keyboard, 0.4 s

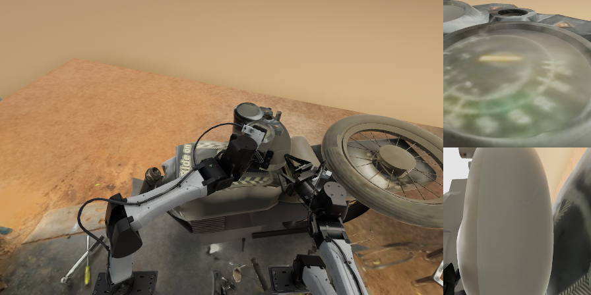R 230 576 416, -46 1 89, -1 100 -1, 98. L 129 519 471, 49 28 82, 86 1 -51, 98. Camera 1615, 1 75 66, 100 -2 0

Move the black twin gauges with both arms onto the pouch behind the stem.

R> a4 f1 w7
